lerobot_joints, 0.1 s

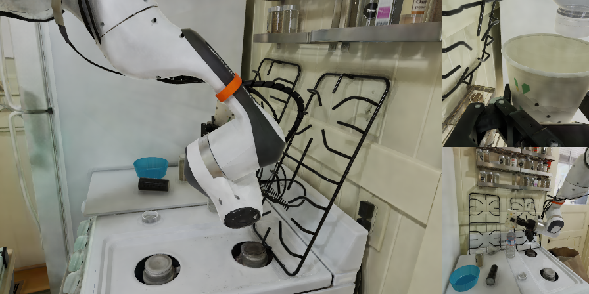R joints 7 28 -18 -121 115 76 -147, 636 155 271, 37 89 28, -92 39 -1, 73. Camera 255 -537 460, 44 84 -32, 89 -45 5
{"j1.pos": 6.7, "j2.pos": 27.9, "j3.pos": -17.9, "j4.pos": -121.3, "j5.pos": 114.7, "j6.pos": 76.1, "j7.pos": -146.8, "grip.pos": 84}

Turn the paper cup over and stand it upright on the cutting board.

{"j1.pos": 7.8, "j2.pos": 21.6, "j3.pos": -18.5, "j4.pos": -125.5, "j5.pos": 114.4, "j6.pos": 80.1, "j7.pos": -145.2, "grip.pos": 84}
